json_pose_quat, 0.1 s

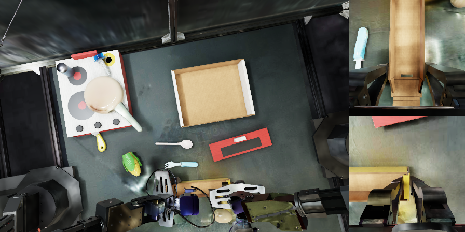R -61 -85 17, 0 -1 -100, -11 -99 1, 7. L -47 69 12, -4 -50 -87, -100 9 -1, 47. Camera 131 54 767, 7 -2 -100, -19 -98 0
{"right": {"position": [-0.061, -0.085, 0.017], "rotation": [0.004, 0.999, -0.054, 0.000], "gripper": 0.007}, "left": {"position": [-0.047, 0.069, 0.012], "rotation": [0.189, 0.650, -0.715, 0.176], "gripper": 0.047}}

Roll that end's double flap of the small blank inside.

{"right": {"position": [-0.061, -0.084, 0.017], "rotation": [0.015, 0.998, -0.054, 0.000], "gripper": 0.000}, "left": {"position": [-0.046, 0.069, 0.012], "rotation": [0.189, 0.651, -0.714, 0.175], "gripper": 0.062}}
